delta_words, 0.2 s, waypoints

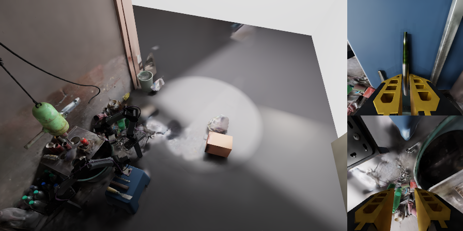R -552 1341 817, 1 100 0, -90 1 -43, 35. L -461 1502 561, -3 100 0, -34 -1 -94, 9. Camera 1418, 0 78 63, 100 0 0

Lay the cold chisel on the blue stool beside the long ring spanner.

R right 0 tipaway 0 open 1 L right 2 up 2 away 1 tipright 1 close 9
